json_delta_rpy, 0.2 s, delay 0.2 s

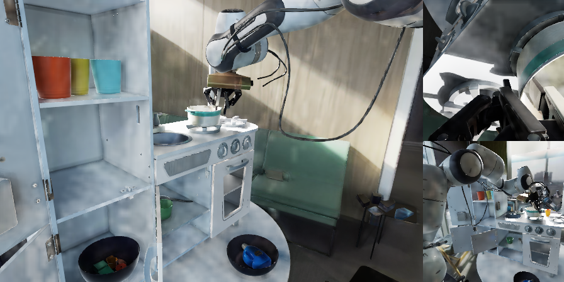R 733 -181 527, 34 -24 -91, 65 76 4, 28. Camera 46 472 672, 72 -64 -27, -66 -75 4

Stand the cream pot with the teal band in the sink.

{"arm": {"position": {"x": 0.0, "y": 0.2, "z": 0.5}, "rotation": {"roll": 0.0, "pitch": 0.0, "yaw": 0.1}, "grip": 0.00}}
